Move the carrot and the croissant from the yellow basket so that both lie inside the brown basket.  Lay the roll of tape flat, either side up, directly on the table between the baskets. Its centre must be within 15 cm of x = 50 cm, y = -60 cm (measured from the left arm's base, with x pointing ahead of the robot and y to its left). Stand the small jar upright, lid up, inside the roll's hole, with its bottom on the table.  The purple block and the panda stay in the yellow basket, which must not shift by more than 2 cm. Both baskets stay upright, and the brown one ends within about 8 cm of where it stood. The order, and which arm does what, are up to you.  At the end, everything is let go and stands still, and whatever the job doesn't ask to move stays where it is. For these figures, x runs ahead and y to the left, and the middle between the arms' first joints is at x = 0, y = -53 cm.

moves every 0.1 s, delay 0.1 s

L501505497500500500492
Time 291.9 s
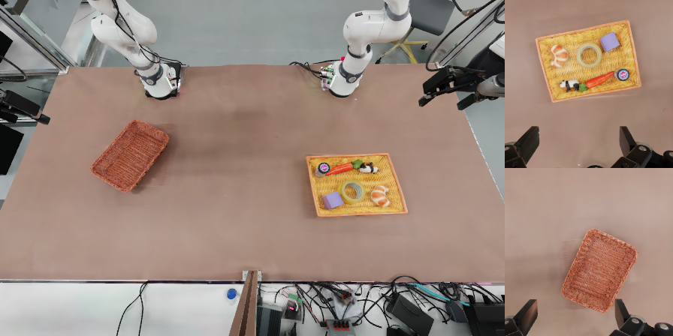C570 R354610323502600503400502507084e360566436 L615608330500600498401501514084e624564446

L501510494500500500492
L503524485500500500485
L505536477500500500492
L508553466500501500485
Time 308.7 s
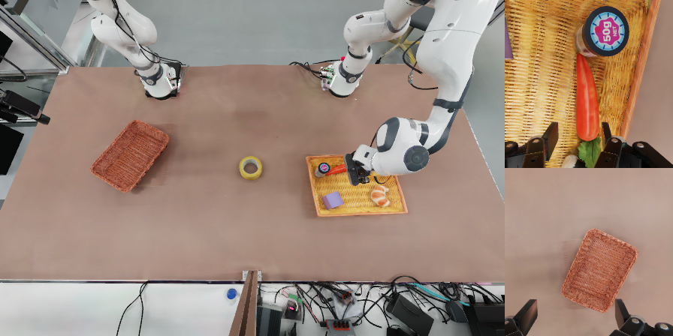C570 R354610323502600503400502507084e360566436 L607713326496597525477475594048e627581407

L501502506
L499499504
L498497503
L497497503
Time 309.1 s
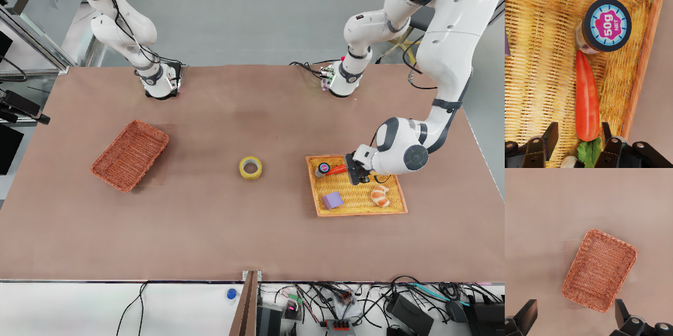C570 R354610323502600503400502507084e360566436 L607715327495597524477475594048e628581407

L498497503
L498497503
L498497503
L498497503
L498497503
L498496503
L498496503
L498497502
L497498501
L497498501
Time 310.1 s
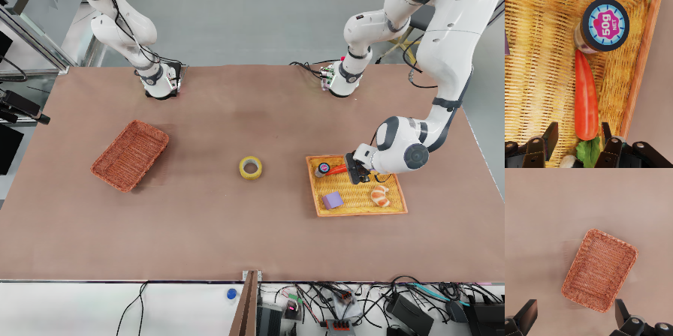C570 R354610323502600503400502507084e360566436 L608714327495597524477476594048e628581408

L497499501
L497499501
L497499501
L497499501
L497498501
L498498501
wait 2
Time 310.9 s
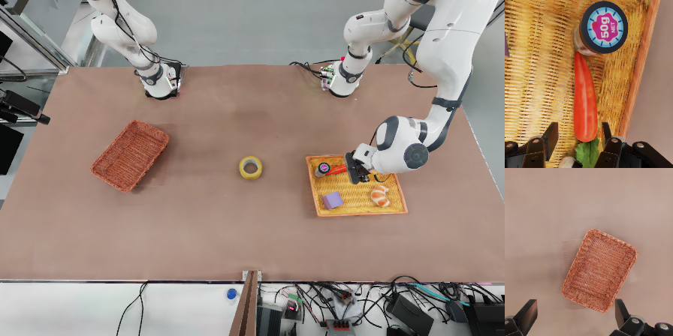C570 R354610323502600503400502507084e360566436 L607714328494597524477476594048e628580408

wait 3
L500506502
L501512504
L501525506499499500500
L500536508
L500539508
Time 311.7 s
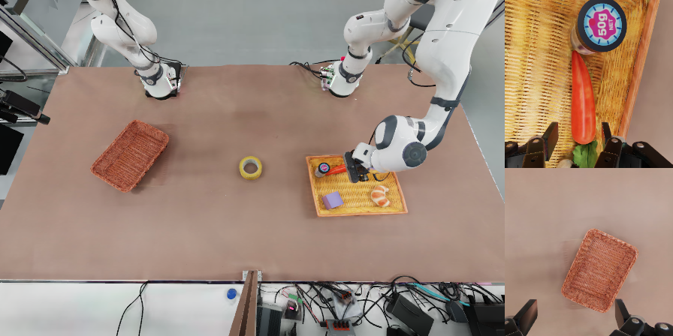C570 R354610323502600503400502507084e360566436 L607717329494597523477476594048e628580408

L499540506
L500535501
L502530497
L504524492
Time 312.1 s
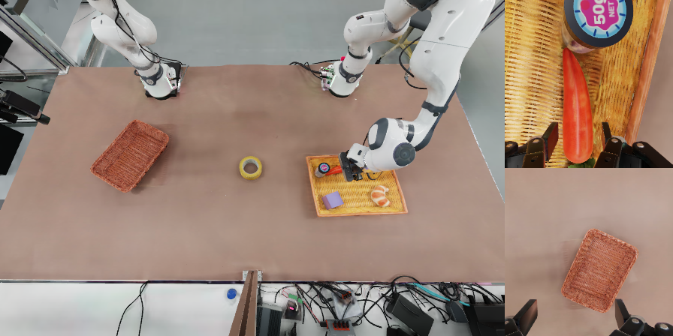C570 R354610323502600503400502507084e360566436 L606726333492597523476476594048e628583405

L505521489
L504517489
L504516490
L503514490500500497460
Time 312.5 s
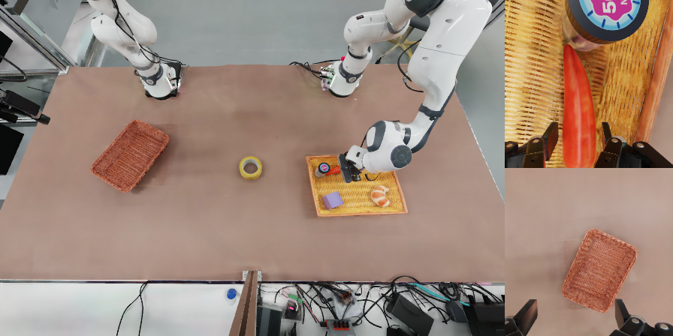C570 R354610323502600503400502507084e360566436 L606730333492597523476476594048e629584403

L503512490500500497460
L503511490500500497460
L503510490500500497468
L503511491500500497471
